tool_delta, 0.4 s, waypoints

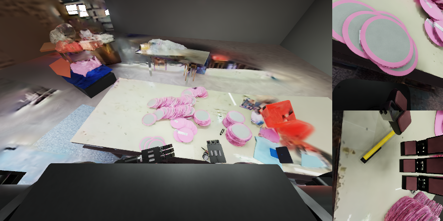R 396 889 288, -55 54 64, 73 -5 68, 29, tips -22 93 160, -35 119 148, -40 141 126, -36 161 101. L -59 868 196, 61 64 -48, -52 -14 -84, 117, tips -31 -93 163, 55 -218 212, 50 -243 185, 46 -260 152. Base. Camera 932, 0 76 65, 100 0 0

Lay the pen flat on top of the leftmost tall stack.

R482499513500500500499t500500500i500501501m500500500r500501501 L500500500500500500499t501500501i500500500m500500500r501500500 B500500500
